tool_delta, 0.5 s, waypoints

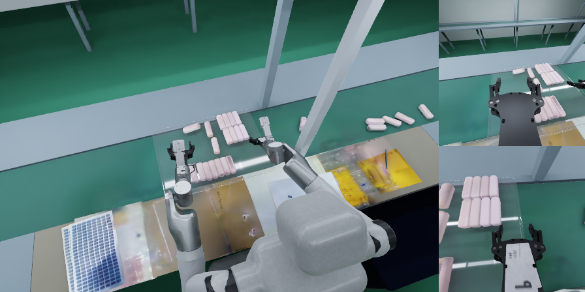R 205 1128 777, -15 63 76, 97 -4 23, 70. L -160 930 598, -15 25 96, 99 2 15, 70. Camera 1168, 0 84 54, 100 0 0

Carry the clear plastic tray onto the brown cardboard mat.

R508518506491498499500
